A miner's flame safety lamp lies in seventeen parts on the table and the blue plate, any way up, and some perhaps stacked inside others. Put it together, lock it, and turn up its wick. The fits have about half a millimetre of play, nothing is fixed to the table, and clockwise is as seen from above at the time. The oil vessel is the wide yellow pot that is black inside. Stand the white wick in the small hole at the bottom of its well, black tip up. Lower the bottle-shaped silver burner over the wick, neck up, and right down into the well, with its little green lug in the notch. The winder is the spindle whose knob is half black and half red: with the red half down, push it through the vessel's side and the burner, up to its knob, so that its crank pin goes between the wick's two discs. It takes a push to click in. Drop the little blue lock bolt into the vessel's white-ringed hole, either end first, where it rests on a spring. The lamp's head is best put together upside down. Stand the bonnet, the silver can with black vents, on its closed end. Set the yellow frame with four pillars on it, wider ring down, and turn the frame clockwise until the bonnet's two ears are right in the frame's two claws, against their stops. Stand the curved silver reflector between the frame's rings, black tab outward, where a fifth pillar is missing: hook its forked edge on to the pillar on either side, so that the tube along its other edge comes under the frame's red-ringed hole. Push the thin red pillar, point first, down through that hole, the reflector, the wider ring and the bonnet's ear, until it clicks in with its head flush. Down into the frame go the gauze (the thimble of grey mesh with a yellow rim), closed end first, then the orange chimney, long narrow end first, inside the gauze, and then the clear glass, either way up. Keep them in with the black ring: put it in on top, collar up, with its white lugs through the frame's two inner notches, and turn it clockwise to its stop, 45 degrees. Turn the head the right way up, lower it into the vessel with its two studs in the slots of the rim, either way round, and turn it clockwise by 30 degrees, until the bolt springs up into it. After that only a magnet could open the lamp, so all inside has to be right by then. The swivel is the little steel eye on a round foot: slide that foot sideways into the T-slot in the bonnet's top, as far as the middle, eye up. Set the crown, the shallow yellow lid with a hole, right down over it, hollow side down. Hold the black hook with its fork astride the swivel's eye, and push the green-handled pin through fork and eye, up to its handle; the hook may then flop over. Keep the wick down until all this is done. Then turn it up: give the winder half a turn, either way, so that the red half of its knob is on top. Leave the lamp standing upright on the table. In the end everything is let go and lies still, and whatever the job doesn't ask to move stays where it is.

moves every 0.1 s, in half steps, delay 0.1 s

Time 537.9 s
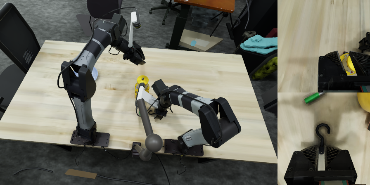C561 R534714333487599502518501598012 L516651383577563497507487401026

R511502509 L561548544482482507500
R511502509 L542550529484486507500
R507472518506506502500 L521538516488490507500
R504444524510506503500 L507526512492494507500
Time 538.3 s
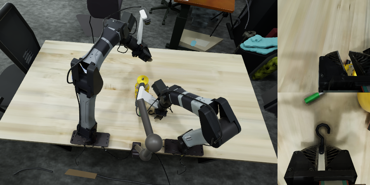C561 R534714333487599502518501598012 L524654388576565498514481403025

R499414534517506507500 L505520512496496504500
R491412545523504510500 L505520510
R485400541525502514500 L505520510
R490396525521500512500 L505518508
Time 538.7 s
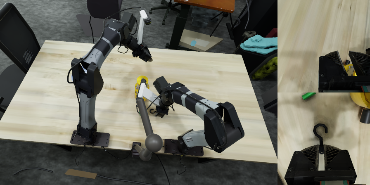C561 R535707334488599505521498598011 L524654389576566499516480403025

R492384521521498514500 L504514506
R488398525521498514500 L504506504
R490398523521498514500 L502496502
R491396515519496513500 L502492502
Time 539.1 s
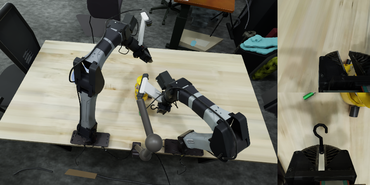C561 R536695334486599510522494597011 L525658390574567498517478404025

R493384513521496514500 L500494500
R489398517523496514500 L500494500
R491398513521496514500 L500494500
R494394506519496513500 L500494500
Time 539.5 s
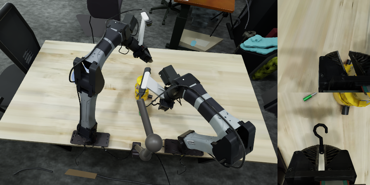C561 R536682335483597515522489597011 L525657390574567498517478404025

R494382504521496514500 L500494500
R493402509521496514500 L500494500
R493404509517496513500 L500494500
R494402504513496511500 L500496500
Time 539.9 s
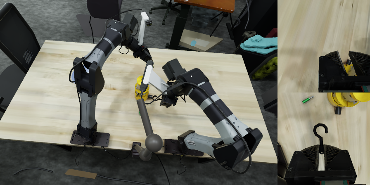C561 R536670335480596520523485596011 L525657390574567498517479404025

R493402509513496511500
R493400513517496513500
R493398511519496515500
R493398511521496516500
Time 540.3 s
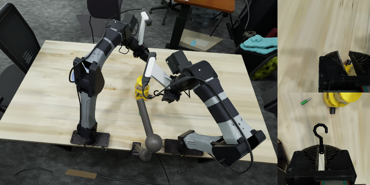C561 R536658336479595524524482595011 L525657390574567499517479404025

R497416520528504524500
R502438528532512530500
R503454540537516533500
R503468538537516533500
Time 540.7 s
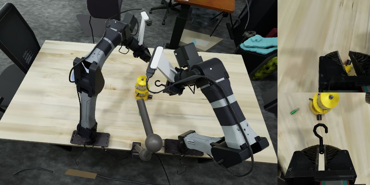C561 R536648342471588539533471590011 L525657390574567499517479404025

R501478544533516534500
R501482544530516532500
R499480544531518534500
R499478542531518534500
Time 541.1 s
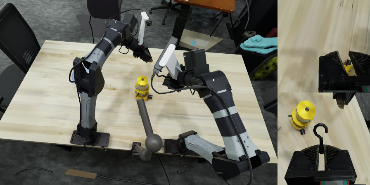C561 R537646353465572560549460577011 L525657390574567499517479404025

R507476546532520532500
R514478549532524530500
R514480549530524530500
R514480549530524530500
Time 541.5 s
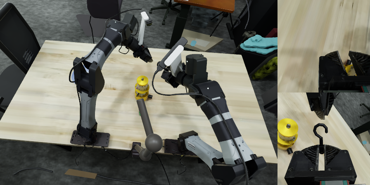C561 R537645364463553576565456562011 L525657390574567499517479404025

R506494554526524530500
R498508556522522528500
R500508556522522528500
R504506556522524528500
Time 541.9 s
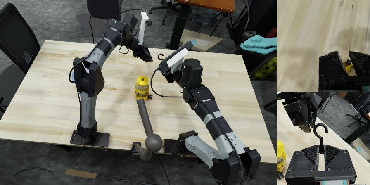C561 R537646376465532588579459546011 L525657390574567499517479404025

R508498552524524530500
R510494551526526530500
R505524544522520524500
R503554536515516519500
